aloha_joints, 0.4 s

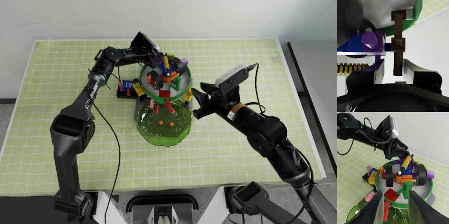R joints 31 59 -66 4 34 -4, 285 -114 376, 75 49 -44, 55 -83 1, 25. L joints -15 127 -115 -59 41 71, 550 5 225, 52 -72 -47, 81 58 0, 28. Camera -3 1 868, 41 -4 -91, -4 -100 3
[-0.260, 2.211, -2.001, -1.036, 0.707, 1.243, 0.28, 0.535, 1.035, -1.144, 0.062, 0.600, -0.075, 0.25]

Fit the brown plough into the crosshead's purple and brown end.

[-0.252, 2.210, -1.995, -1.028, 0.708, 1.247, 0.28, 0.535, 1.035, -1.144, 0.062, 0.600, -0.075, 0.26]
